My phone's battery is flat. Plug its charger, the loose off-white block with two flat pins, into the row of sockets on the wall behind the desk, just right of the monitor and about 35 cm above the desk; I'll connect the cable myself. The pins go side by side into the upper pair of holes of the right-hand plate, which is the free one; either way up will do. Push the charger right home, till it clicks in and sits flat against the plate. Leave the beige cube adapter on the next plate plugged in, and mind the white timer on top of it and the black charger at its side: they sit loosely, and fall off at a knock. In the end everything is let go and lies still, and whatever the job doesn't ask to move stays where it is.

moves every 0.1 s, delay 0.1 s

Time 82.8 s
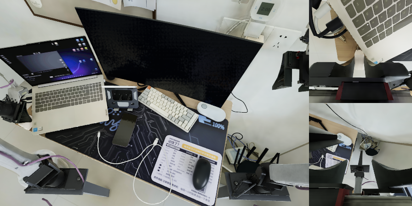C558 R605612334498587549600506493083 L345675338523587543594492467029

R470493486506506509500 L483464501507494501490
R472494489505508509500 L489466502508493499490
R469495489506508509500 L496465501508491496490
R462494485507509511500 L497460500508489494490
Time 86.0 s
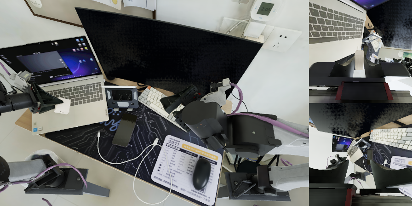C558 R508618321465541585557581485074 L401642341557552563564423505029

R469487503506507511500 L533476498501498482490
R460487503506507513500 L539475497501499480490
R472488502505505509500 L530477495500499483490
R473486502505505510500 L528476493498499482490
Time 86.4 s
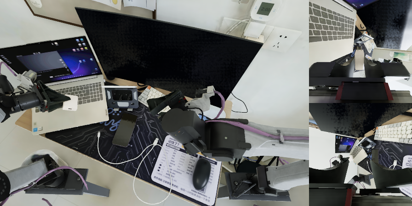C558 R497620322466535587550585486074 L410638342562543566554416504029

R467482502505506512500 L528475495499499481490
R458485501505506513500 L532473494500499480490
R471490500504505509500 L524478492498500483490
R472491500504505510500 L524478491495500482490
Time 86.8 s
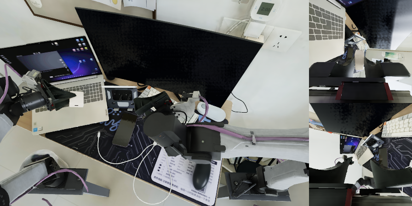C558 R486620322466528590542590487074 L418633343566532568541409502029

R467486501505506513500 L526476494497499482490
R459488500505506514500 L530473493498499481490
R472494498503505508500 L520479493495498485490
R472495498503505509500 L515485495493497487490
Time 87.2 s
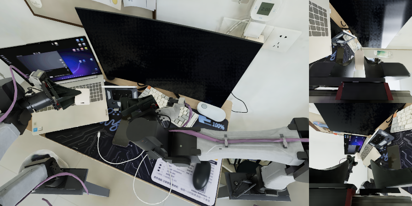C558 R475620323467521592531594489074 L426627341571520568527404501029

R467490498503506514500 L515486498496496489490
R459492497504507516500 L519484497498496489490
R472497496503505510500 L512487498498496492490
R473500496502505510500 L507490500498495494490
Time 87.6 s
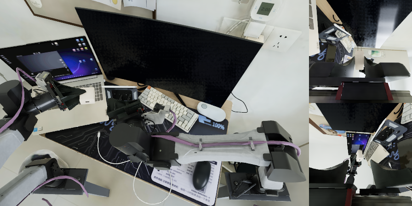C558 R463622323468515594520598491074 L432624340573515567516401504029

R471496496502506513500 L505491501500495495490
R468495495502506515500 L506490500501496496490
R473501494502505511500 L504491499501497497490
R479501495502504510500 L501492500502497498490
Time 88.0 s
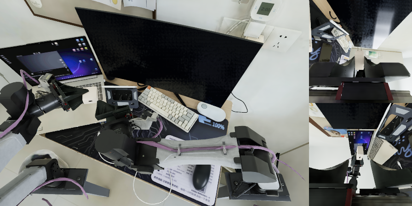C558 R453624322471510595509599492074 L435623340572513568510401508029

R483497497501504510500 L500492500502497499490
R485496497501504508500 L499493500503498500490
R487496496501503508500 L499493499503498500490
R488497495501502507500 L499493499503499500490
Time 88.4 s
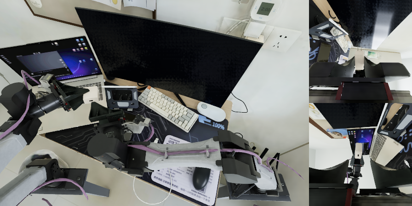C558 R448625323473506596500600493074 L436623340572512568509401508029

R492497495500502505500 L499493499503499500490
R492496498500502504500 L499493499503499500490
R493495500500501505500 L499493499503499501490
R492497501501501504500 L499493499503498501490
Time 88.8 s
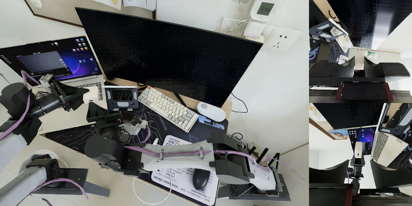C558 R445626323474505597496600494074 L436623340572512569509401509029

R493499502501501503500 L499493500503498501490
R494498501 L499493499503499501490
R496497501 L499493499503499501490
R498494501 L499493499503499501490
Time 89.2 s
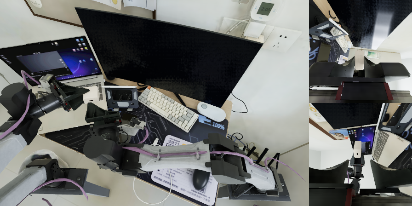C558 R444627323474504597494600494074 L436623340572512569509401509029

R498495501 L499493499503499501490
R498495501 L499493499504499501490
R498495501 L499493499504499501490
R498495501 L499493499503499501490
R498495501 L499493499503499501490
R498495501 L499492500504499501490
R499497501 L499492500504499501490
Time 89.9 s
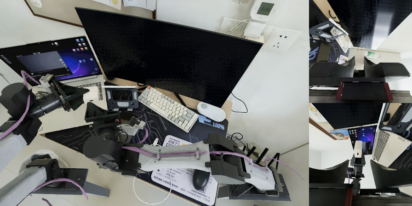C558 R443626323474504597493600494074 L436623340572513569509401509029

L499493500503499501490
L499493500503499501490
L498493500504499501490
L498493500504498501490
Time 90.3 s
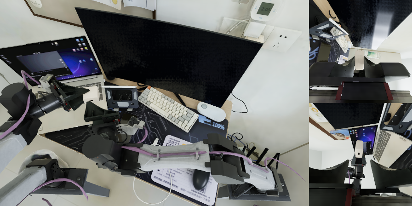C558 R443625323475503597493600494074 L436623340572513569509401509029

L498493500503498501490
L499493500503499501490
L499493499503499501490
L499492499504499501490
L499492500504499501490
L499493500503499501490
L499493500503499501490
L499492500504499501490
L498493500504499501490
L498493500503499501490
L498493500503498501490
R500497505498500501500 L498493500503498501490
R500494510496500502500 L498493500504498501490
R498494517496499503500 L499493499504499501490
R496495522497499506500 L499493499503499501490
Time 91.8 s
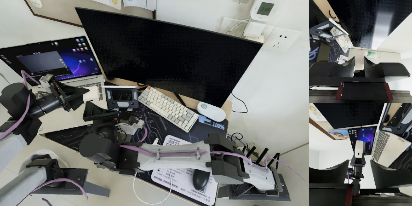C558 R443624324475505597495600493074 L436623340572513569509401509029

R495501524498499504500 L499493499503499501490
R494506521 L499492499504499501490
R494507515 L499492499504499501490
R495504509498498500500 L499493499503499501490
